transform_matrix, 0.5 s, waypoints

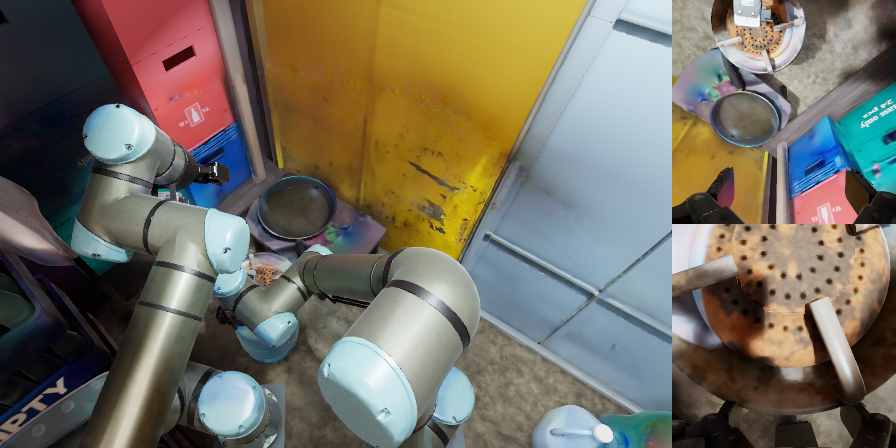R 221 211 342, 5 0 -100, -9 -100 0, 80. L 375 266 740, 49 -1 -87, 0 100 -1, 88. Camera -164 16 1366, 56 -3 -83, -5 -100 0
right matrix: 0.995 -0.090 0.052 0.221 -0.090 -0.996 -0.003 0.211 0.052 -0.002 -0.999 0.342; gripper: 0.080
left matrix: -0.874 -0.005 0.486 0.375 -0.010 1.000 -0.008 0.266 -0.486 -0.011 -0.874 0.740; gripper: 0.088

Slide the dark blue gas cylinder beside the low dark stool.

right matrix: 0.978 -0.208 -0.008 0.249 -0.208 -0.978 0.003 0.226 -0.008 -0.001 -1.000 0.353
